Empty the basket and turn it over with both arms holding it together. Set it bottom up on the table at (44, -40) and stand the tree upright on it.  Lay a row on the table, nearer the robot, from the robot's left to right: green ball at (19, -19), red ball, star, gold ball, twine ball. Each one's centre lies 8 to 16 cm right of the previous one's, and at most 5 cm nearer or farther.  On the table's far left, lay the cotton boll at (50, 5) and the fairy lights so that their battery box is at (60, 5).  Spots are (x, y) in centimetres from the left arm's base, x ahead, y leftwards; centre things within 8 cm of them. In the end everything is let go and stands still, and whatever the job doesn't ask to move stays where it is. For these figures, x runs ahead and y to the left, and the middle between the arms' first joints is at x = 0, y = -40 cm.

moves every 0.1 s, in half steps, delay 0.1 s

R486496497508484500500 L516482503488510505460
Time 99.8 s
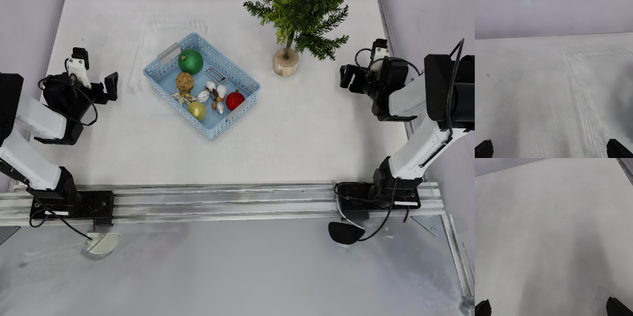C568 R586707404486552584598521503092 L400697394514533593599499486093

R474494497518466503500 L530462506475518513460
R458490494526452503500 L551434515463530520465
R450480497534442504500 L571414522455542526489
R440462501542434504500 L590450509434548531494
R436450505548432504500 L595494487418550536500
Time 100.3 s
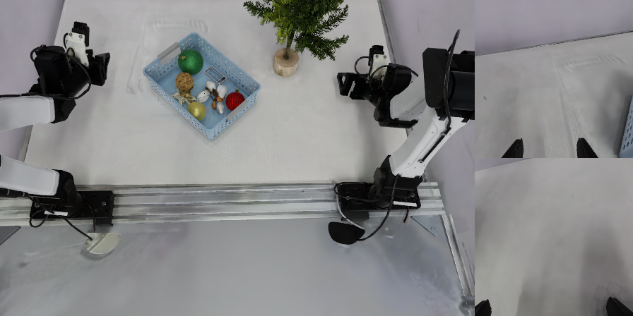C568 R582710402468547582594525523092 L407679402522544587596506473044

R434450501548430504500 L601520475412552538500
R434450501550430503500 L602526471412552538500
R436446503552428503500 L604524471416550538500
R438444503552428503500 L604516471420550536500
R440448497552430503500 L586512466430544530500
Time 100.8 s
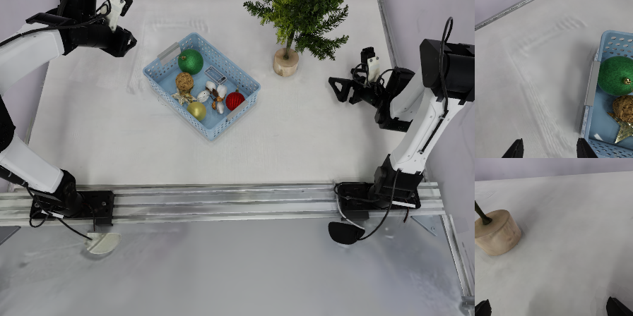C568 R573708401438530572578522558092 L429678407529581552582507444044

R440454491550430505500 L566508461441538527500
R443460485546430504500 L530510454455524518500
R445464483544432504500 L510504452469516510500
R461468484536448502500 L502500458482510505500
R473476485526466501500 L503492472490508501500
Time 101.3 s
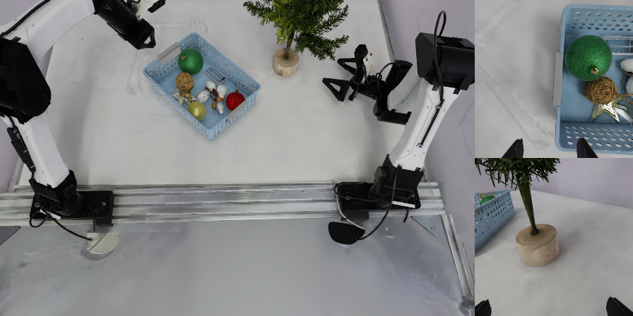C568 R564703401415512551552508585092 L437681404523593527574501433044

R485484485516480501500 L509488484494506498500
R491488489512486501500 L511486489498506498500
R492492494508490500500 L512486493498506496500
R494494496506492500500 L510490495
R496496498506494498500 L506492498
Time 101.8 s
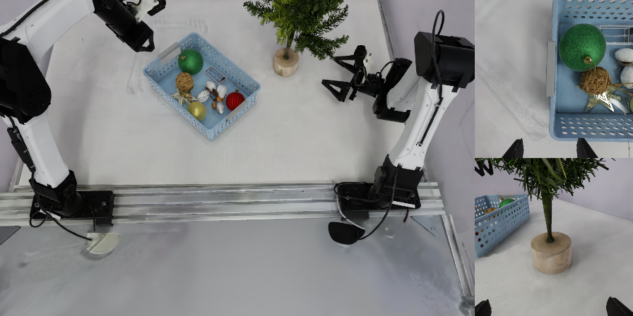C568 R563701398412509546546504589092 L437680402524594524572499431044

R498496500504496498500 L502496500
hold
hold
hold
hold
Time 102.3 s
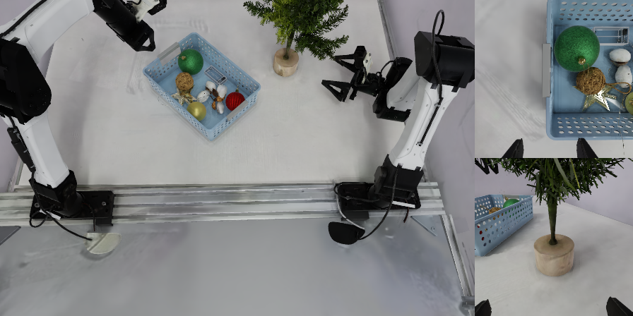C568 R562701398411509544544501590092 L438679402525594524571499430044

hold
hold
hold
R500496502
R500496504
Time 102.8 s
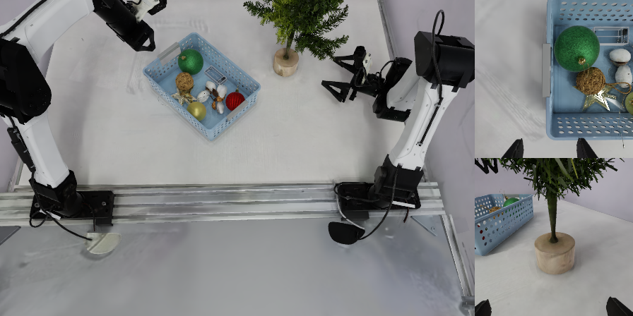C568 R562701398411509544544503590092 L438679402525594524571499430044

R500496504
R500494504
R500496502
R500496502
R500496502
R500496502
R498508492496510494500
R499518480491518486500
R496532468485526479500
R494542462483528475500
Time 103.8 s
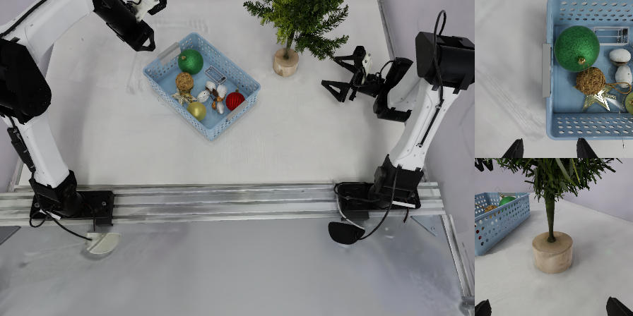C568 R562701397414514549549502587092 L438679402525594524571499430044

R494550466479532473500
R494556468477534473500
R489552471479538477500
R487546473481540481500
R485540479483544483500
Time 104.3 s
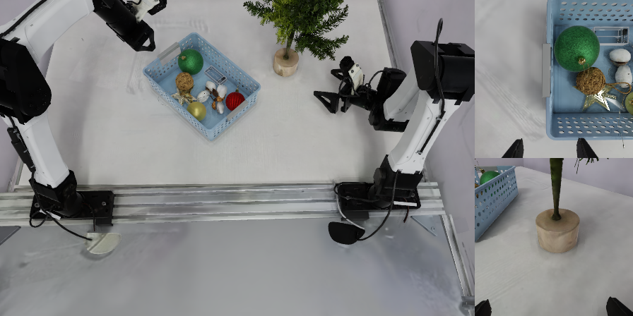C568 R558708389426532559563503578092 L438679402525594524571499430044

R485526487487548487500
R484510501493552490500
R486502509494554492500
R483500519500558496500
R483498527506560502500
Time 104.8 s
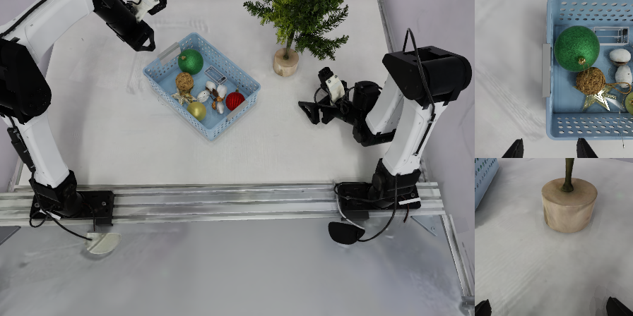C568 R549714386443544569577501564092 L438679402525594524571499430044

R476500533510560507500
R476502543512562509500
R477496553515560511500
R481488553517558513500
R502492538511548511500
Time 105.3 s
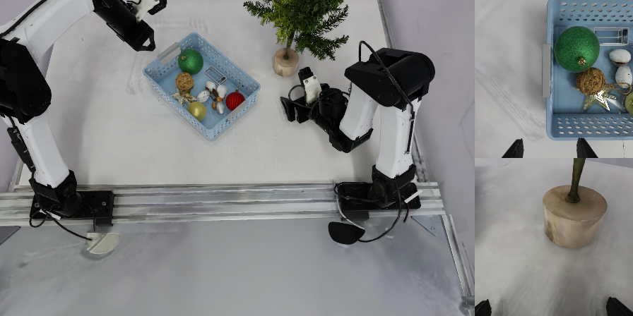C568 R538714391461540583590497544092 L438679402525594524571499430044

R519496523508536508500
R527500513504524506500
R526506509502518504500
R518506505502512504500
R514506505502510504500
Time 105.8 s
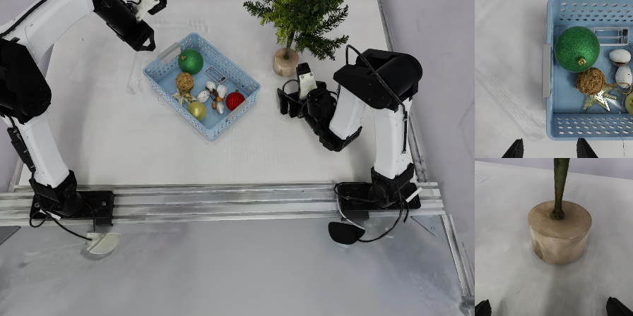C568 R539713394471537588595498532092 L438679402525594524571499430044

R510506503500506504500
R506500502
R502496502
R502496502
hold
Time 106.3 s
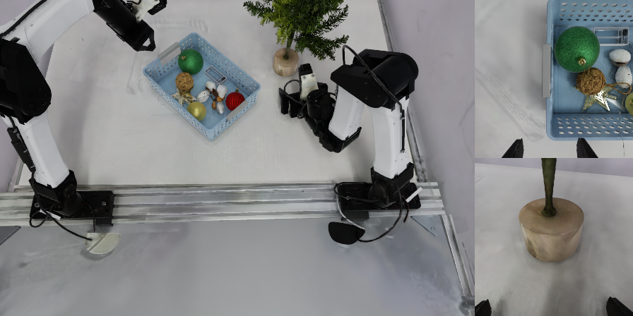C568 R540714394473536589596499529092 L438679402525594524571499430044

hold
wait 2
R493502522506504500500 L502528502492500506500
R484502545510508501500 L502556504484500509500
R479500567516512503500 L502584504475502513500
R480496575518516503500 L500602504469502516500
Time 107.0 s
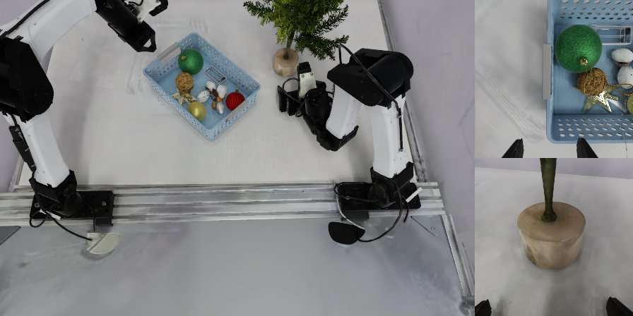C568 R538714398474534590596500528092 L438683403524595521571498430044

R486492571518516501500 L498596498469502516500
R491492568516518499500 L496576494477502511500
R493494562514520499500 L497558490488502507500
R497496552512518497500 L497540490494502504500
R500500542508516494500 L499540490
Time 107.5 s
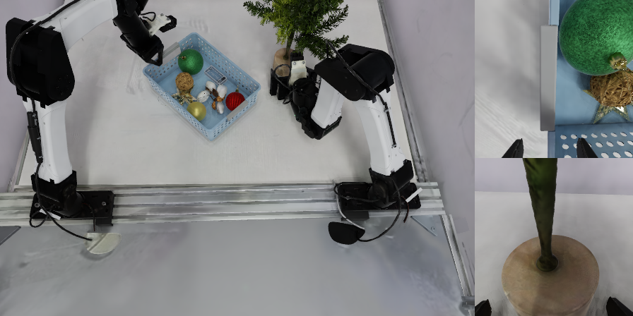C568 R534713411482523596598502518092 L438699404518598508572492431044

R502504534506514492500 L498542492
R502504530504512492500 L498542492
R503506522502510492500 L498536492
R503508518500508492500 L498530492496502504500
R503510516500508492500 L499524490494502504500
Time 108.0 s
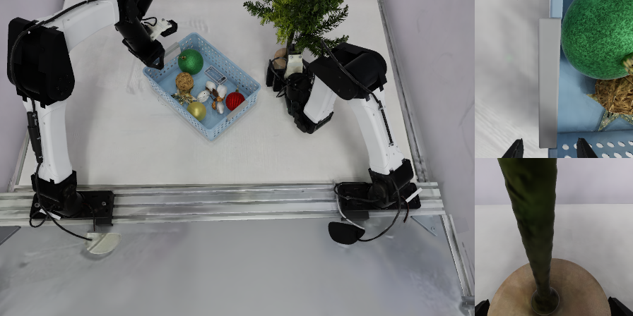C568 R534712418489518598599503510092 L438703404518598509572493431044

R501512518501508490500 L497522490494502504500
R501514520499508490500 L497522488494502504500
R501514518499508490500 L497520488494502504500
R501512512499506490500 L497518488494502504500
R502514506497504490500 L499514490496502504500
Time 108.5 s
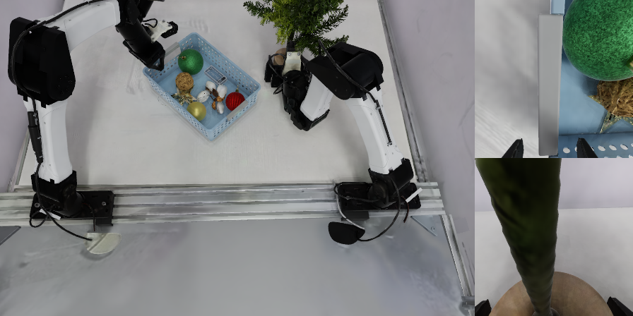C568 R534712421493515599600503507092 L438705404518598508572492431044

R504516502495502490500 L498508492
R502514500495500490500 L500502494
R500514502495500490500
R500514500495500490500
R500512500496500492460 L500498500500500500460
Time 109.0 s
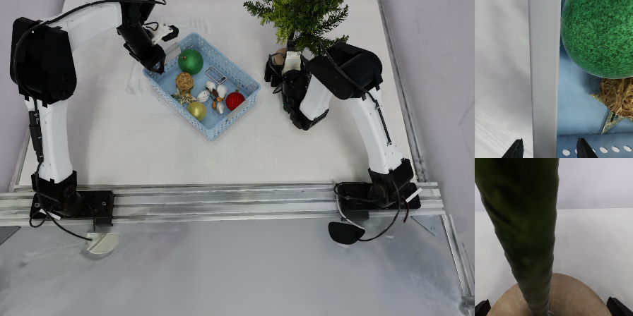C568 R534713421494516599600501506092 L438707403517598506571492430044

R500508500496500494460 L500498500500500500460
R500506500498500496460 L500498500500500500473
R500506500498500498460
R500506500498500498460
R500506500498500498460
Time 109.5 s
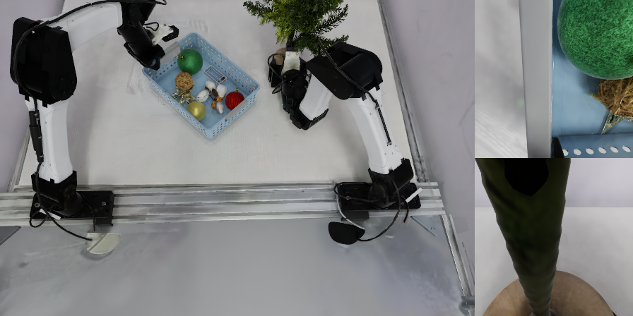C568 R534713421495517598600500505068 L438707403516598506571493430003

R500506500498500498460
R500506500
R500506498
R500504498
R500504498
R502504498
R502504498
R502504498
R502504498
R502504498
R502504498
R500504498
R500504498
R500504498
R502484504498496498490 L500494494500494498498
R501466510498492498490 L501492488500490498498
R499436518498486498490 L504490470500476498498
R501406528500482500490 L506490454500462500498
R500392546504480504490 L515490433500448500498
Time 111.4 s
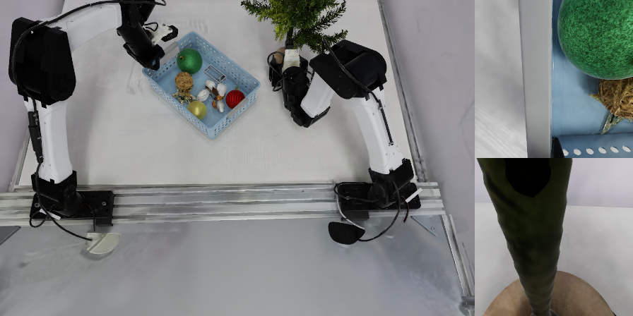C568 R534713422493521597600496509068 L438707402516598508574493433003

R493380562511480511490 L526490421500438498498
R482378583519476519490 L532490416500428498498
R469376605525474523490 L536490418502424498498
R466378622529472526490 L542490424504420498498
R465382632531472526490 L546490428506418498498
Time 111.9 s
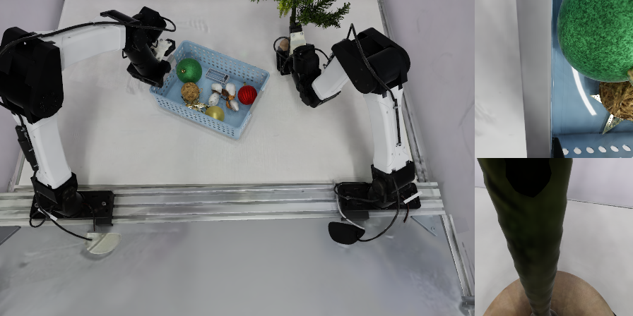C568 R538711433486532594598492518068 L443707386511599510592494461003

R467402632529470524490 L545488438506422496498
R469420627523468519490 L543488450508426496498
R468424617523468517490 L532488470508438498498
R468414613525470517490 L521488481510450499498
R465400594529474520490 L508488494510464499498
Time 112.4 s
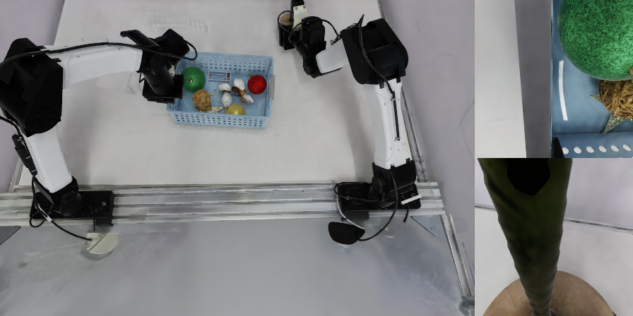C568 R539712458473533591596497529068 L453707372506599512600494498003

R466392580531476520490 L500488504510476499498
R467388552531482518490 L493488510510484499533
R468386536533484518490 L493488510510488499533
R471386525533488516490 L493486510510492501525
R473386523533490518490 L493488510510494501500
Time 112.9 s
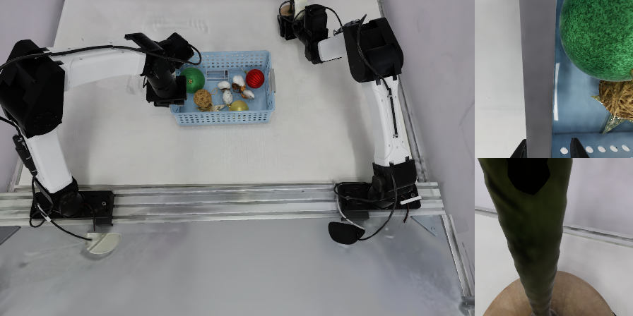C568 R538713465467534588594499535068 L453707371505599512600494507034

R475386523533492518490 L495486512510496501500
R477386525533492518490 L497490510508498500500
R479388523533494516490 L500494508
R485396521531496516490 L502500504
R491410516527500513490 L502476500
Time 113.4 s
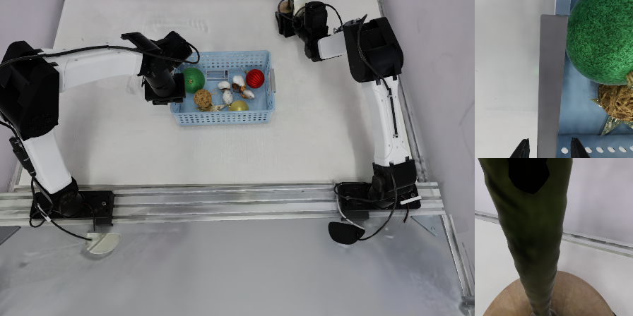C568 R535708466463530588592499539068 L452705373505599516599494509034

R495422512525500511490 L502448500
R497430510522502509490 L506410500
R498438508520502507490 L512374505
R498448506516502507490 L529382514506516494500
R500458506512502505490 L538410510510532497500
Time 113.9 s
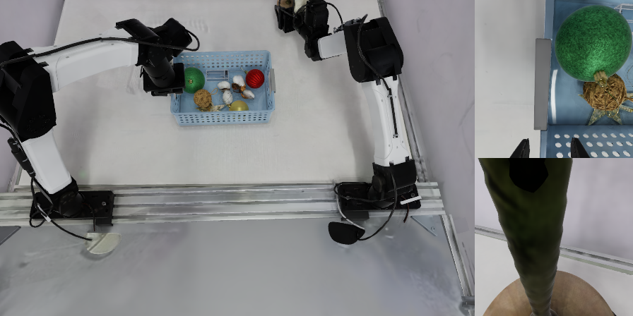C568 R535703467462522590592500539068 L455690376508598520599491508034

R500468504506502502490 L553458513514554497500
R500482502 L573486524520572497500
L592498539526582491540
R500508500 L613502554531588486540
R500516498 L625510561533590484525
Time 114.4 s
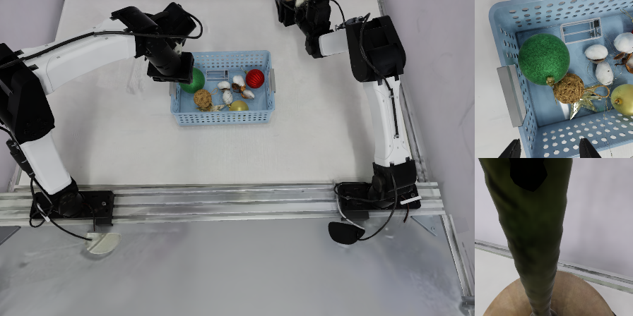C568 R535697468462517591592500539068 L464685379518594528596490475073

R500518498 L633512563533592482500
R500516498 L637510561535594480500
R500518498 L639502559535596478500
R500516498 L639500559537596476500
R498516498 L637498557537596476500
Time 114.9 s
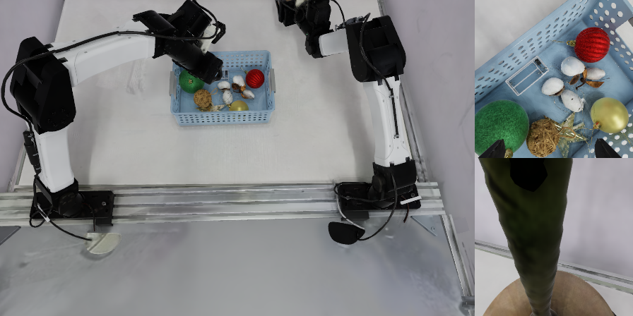C568 R535697468462517591592500539068 L482689388536588530575491435073

R498516498 L620500548533586478500
R498514498 L604498539529576481500
R500510498 L573496526519556485500
R502508500 L547494516513538487500
R502508500 L528494509507524490500
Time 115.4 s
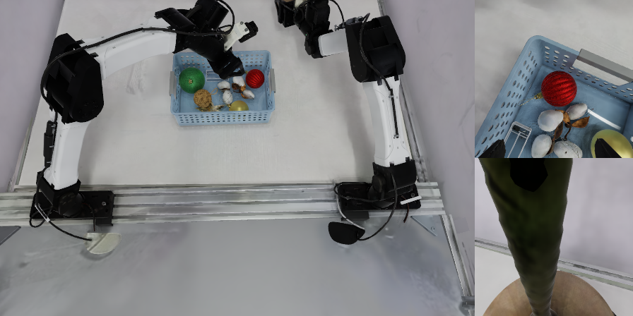C568 R534698468462518591592500539068 L499690395554581524543498410073

R502506500 L520496509505516490500
R502506500 L520496507502512492500
R502506500 L520498509502512492500
R502506500 L518500509500510492500
R502506500 L512502507500506494500
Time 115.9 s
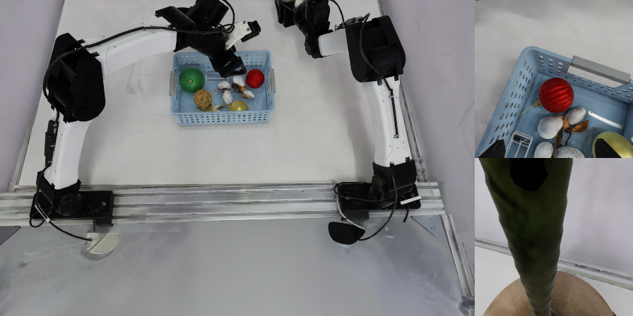C568 R534698468462519591592500539068 L501689396558578522536500407073

R502506500 L506504502
R502506500
R502504500
R502504500
R502506500
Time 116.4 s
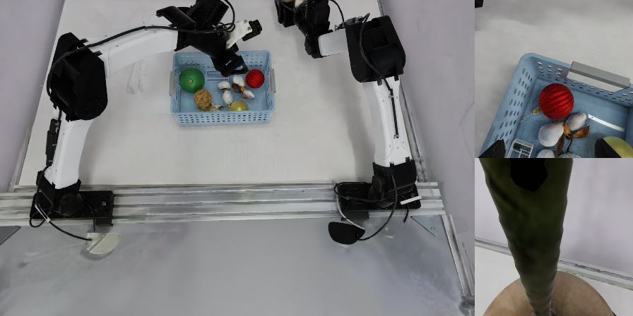C568 R534698468462519591592500539068 L502689396560577521534499406073

R500504500
R500530500 L486498493490486503482
R502554500 L473496489480474507482
R500574500 L461496484472460509488
R500588500 L451492481467452512500
R502580500 L451492483467450512500
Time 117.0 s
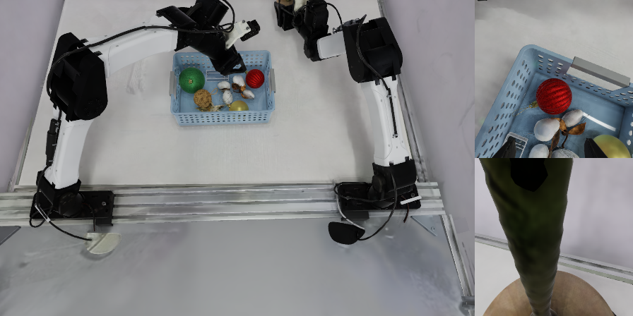C568 R534706468462520590592501539068 L500691395556581519544490411056

R500558502 L453488488467448512500
R500520504510500503490 L468504494478460509500
R500506504508500502490 L482526499488472507500
R500506500 L496558504492482506500
R500504500 L504580506496488508500
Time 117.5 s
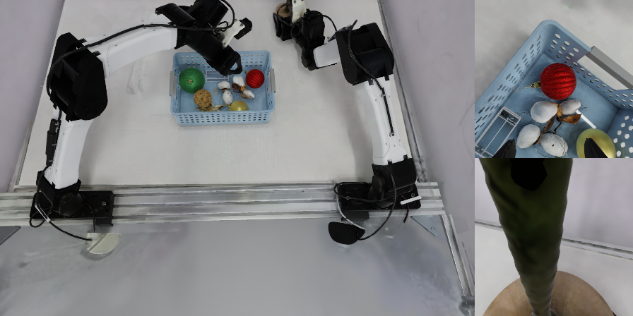C568 R534713467462520590592501539068 L497692395551584519560482422056

R502504500 L508598508496490508500
R500506500 L504590504495492510500
R500506500 L504576500496492508500
R500506500 L506554498498494506500
L506546498500494504500
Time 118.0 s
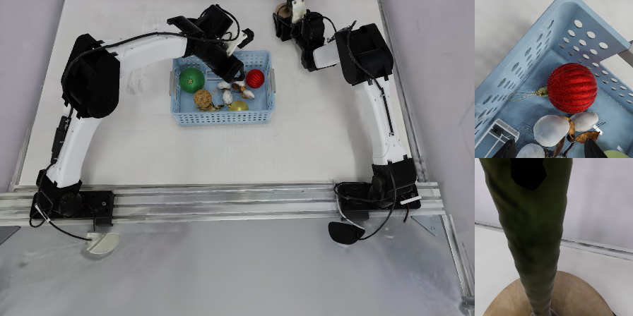C568 R534713468462518591592500539068 L499705397549585518562481424056

L504544496500494506500
L500536496500494506500
L498536494498494506500
L498534494498494506500
L498536494498494506500
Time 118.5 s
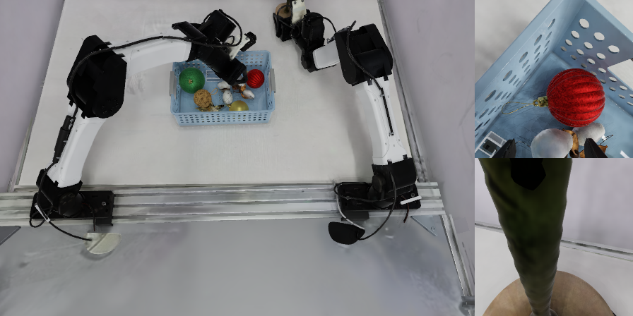C568 R534713468462518591592500539067 L501708398550584519562481424056

L498540494498494508500
L498540492498496508500
L498532492498496508500
L496522494500496506500
L496514496500496506500
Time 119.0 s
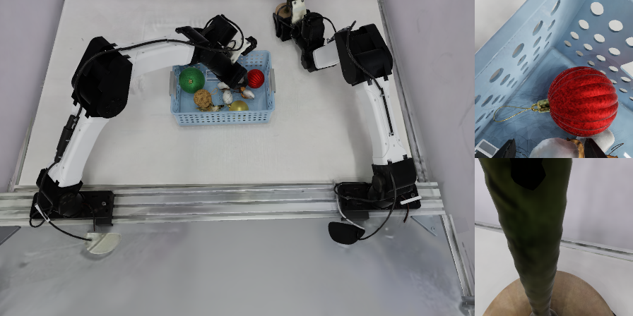C568 R534713468462518591592500539067 L501713397549585518562481424056

L496508496502494504500
L496510496500494506500
L496510494500494506500
R500502500498500498526 L494510494500496506460
R500502500498500500526 L494510494498498504460
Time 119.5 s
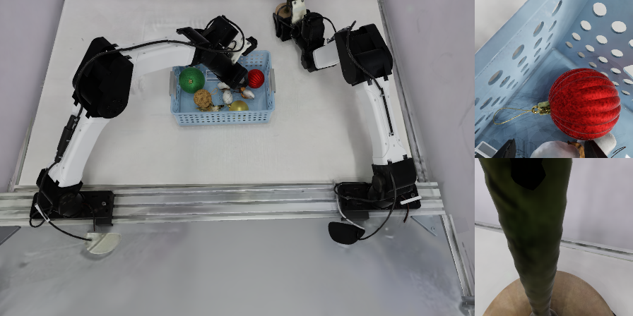C568 R534713468462518591592500539068 L502713398548585520563482424042

R500502500498500500524 L492508496498498504460
R502516494 L492508496498498502463
R502526492492500496500 L492508496498500502463
R502526492492500496500 L492508496498500502463
R502526492492500498500 L492508496
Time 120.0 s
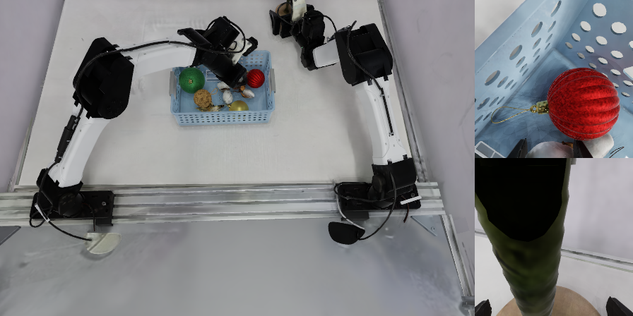C568 R534710469462514591592500539092 L502713398548585520564482425038

R502526492492500498500 L492508496
R504526492492500498500 L492508496
R502524492492500498500 L492508496
R502516496494500498500 L492508496
R500508498 L492508496
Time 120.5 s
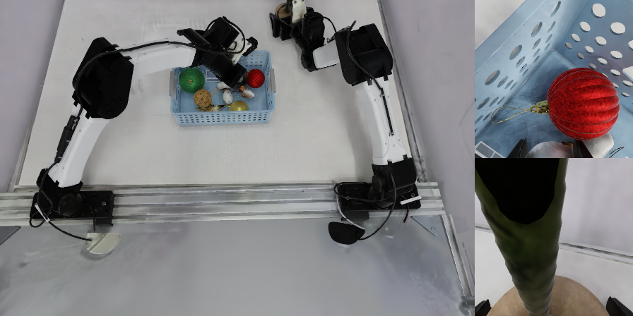C568 R534713468462518591592500539092 L502713398549585521564482425038

L492508496
L494508496
L494508496
L494506494
L494506494
L494506494
L494506496
L494506496
L496506496
L496506496
L496504496
L496504498
L496504496
L496504496
L496504496
L496504496
L496504496
L496504496
L496504496
R509494478 L496480496500500502504
R518492457 L494454494
R534484420 L492406494502500500500
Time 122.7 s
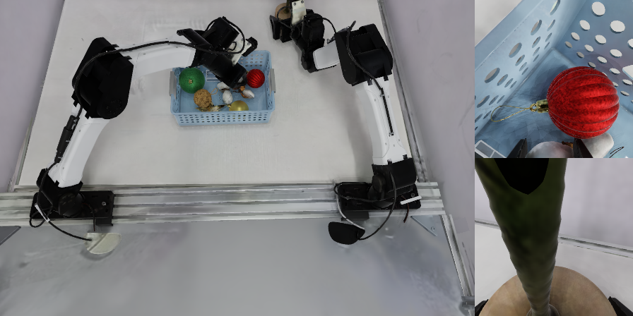C568 R535714465462518591592500539092 L501713397547586519564481425038

R543476396 L494356498506500496500
R548470382 L504304508513500489500
R544460380504498502500 L521254525523500477500
R540450382492496498500 L524240537530500467500
R534442382480492493500 L516252539534500466500
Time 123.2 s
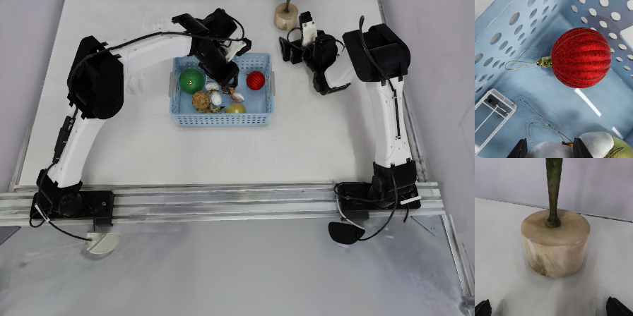C568 R544715440463527589592500539092 L494699391538592511566482427038

R526430381471490488500 L482306539530496469500
R518434381465486484500 L454352546525490473500
R509456372453486480500 L415384558523482475500
R501486362441484475500 L388400566525478475500
R477492363441476475494 L378402572527476473500
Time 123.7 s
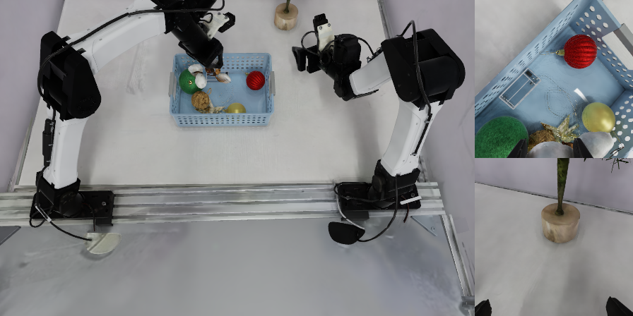C568 R549697419462543582591499542092 L477687392535593513573482434038

R455488362445466477494 L382398582534478470500
R437482371449460479488 L387396588540480468500
R428470384453458480488 L389402590540482470500
R409458401459456482488 L387412592541482474500
R399454407461456484488 L385420596541482476500
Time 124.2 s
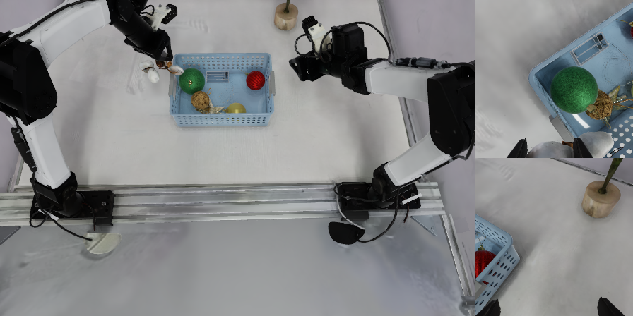C568 R537686399453563562580500560074 L443685398532593518584481450038

R386478414461456484491 L381432596541482480500
R380500422461456484495 L379436600541482482500
R373526435461458482500 L376444604543482484500
R371548443461460482500 L374450608545482486500
R370550449463462482500 L372464610543484490500
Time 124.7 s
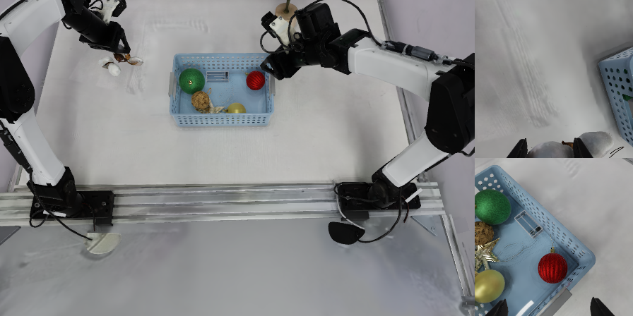C568 R512682388445575538561505579065 L413688405530592524592479467038

R368540451465462484500 L370474613542484492500
R370530455469462486500 L370494619540484494500
R374528453469462486500 L367504625538484498500
R404530455473468489500 L377510634542484500500
R432530456475474489500 L385510642546484502500
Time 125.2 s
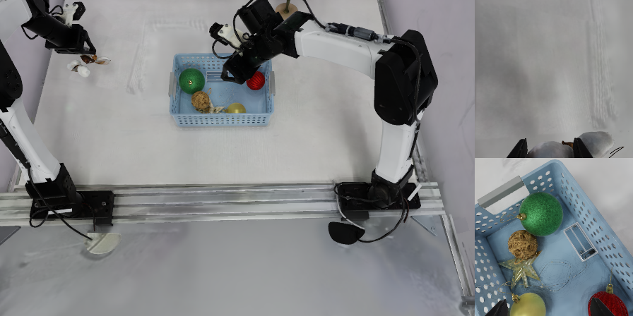C568 R486686384445582516544512589065 L385700411527593525596477484038

R470526462478484491500 L413498636548488504500
R487516471484490493500 L433488631548490504500
R497510476486494495500 L458460620548496504500
R495508480490494497500 L472438613550498507500
R493506482490494497500 L481426605548500506500
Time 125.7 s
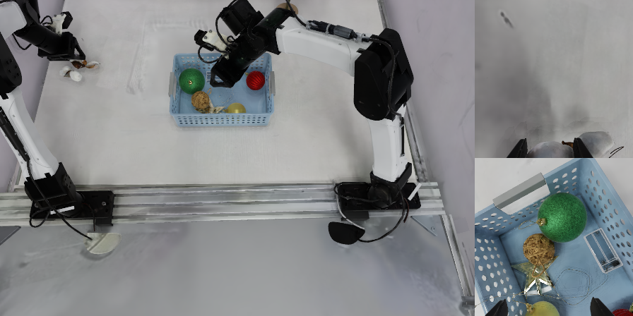C568 R483688381448585509540516590065 L374711416525593528597477491038

R491506484492494500500 L481424599546500504500
R493506486492494500500 L483424595546500504500
R497510488494496498500 L483424593544500504500
R498508492 L486432585542500504500
L486444569534500504500
